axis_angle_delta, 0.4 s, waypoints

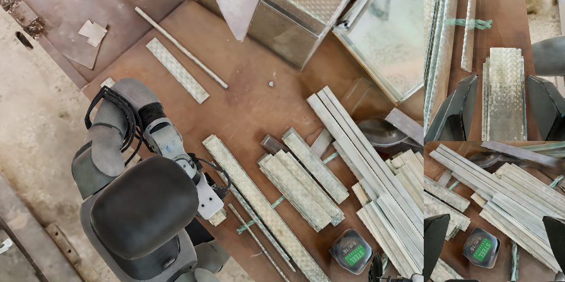R 310 -338 220, 67 43 -60, 51 -86 -4, 82. L 119 -40 35, -1 -67 -75, -100 3 -1, 44. Camera 103 -61 1090, 11 13 -99, 77 -64 0

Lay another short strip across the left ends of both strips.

right position: 0.0 0.0 0.0; gripper: 8.2
left position: -0.3 -0.1 0.1; rotation: -0.02 0.96 0.27 0.8; gripper: 4.4
